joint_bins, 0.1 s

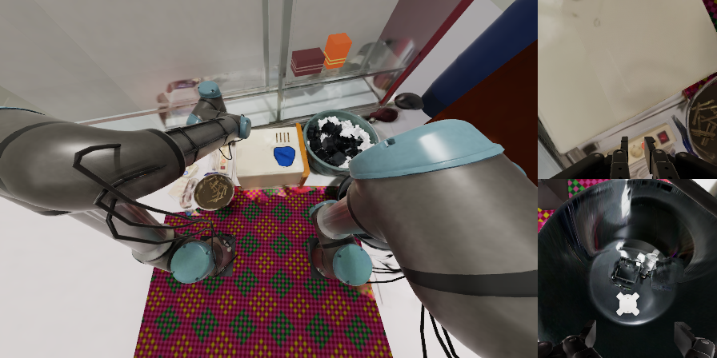R joints 16 -97 132 -125 -90 21, 227 -571 94, -1 0 -100, 100 -8 -1, 87. L joints 75 -70 108 -128 -90 -81, 571 236 57, 0 0 -100, -92 39 0, 22. Camera 67 9 747, 38 1 -93, 2 -100 -1

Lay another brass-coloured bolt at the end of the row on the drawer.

128 128 128 128 128 128 255 132 125 137 122 128 119 65
